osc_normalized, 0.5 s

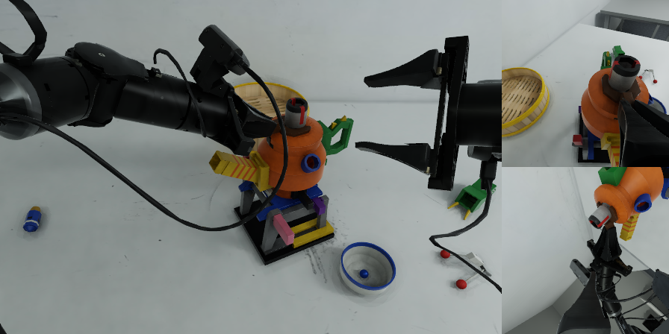R 333 -115 302, 48 81 -33, -70 14 -70, 65. L 411 -4 232, 37 -79 -49, -90 -43 0, 9. Camera 14 19 515, 74 -1 -67, 0 -100 1

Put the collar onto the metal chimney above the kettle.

[0.035, -0.032, -0.028, -0.096, 0.027, 0.011, -0.33, 0.002, -0.012, 0.000, 0.000, 0.001, -0.005, 0.31]
